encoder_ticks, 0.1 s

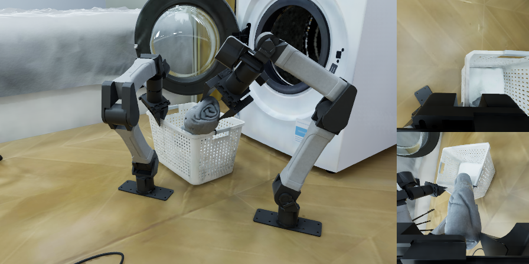R joints 105 68 99 -88 32 110, -10 -1 341, 39 59 -70, -9 -73 -67, 69. L joints 6 58 70 -82 -12 -52, 165 267 202, 32 24 -92, 84 -52 16, 9. Camera -857 -304 629, 86 35 -37, 37 -93 -1
3248,2819,3177,1048,2417,3298,69,2119,2703,2847,1115,1915,1455,9

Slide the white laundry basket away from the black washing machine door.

3284,2795,3187,1081,2368,3335,29,2131,2673,2819,1136,1899,1434,0
